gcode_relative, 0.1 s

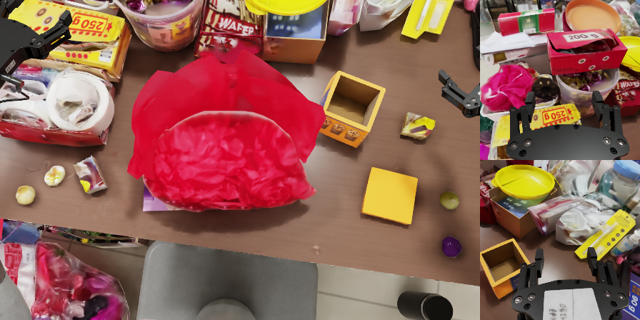R 471 -299 241, 78 51 -37, 60 -77 22, 55. L 466 312 270, 92 -29 -25, -29 -96 1, 70. Camera 149 8 865, 23 0 -97, 12 -99 2

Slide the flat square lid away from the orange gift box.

T1 G91 G1 X1.6 Y4.4 Z-9.8 A-3.8 B0.1 C5.6 S54.9
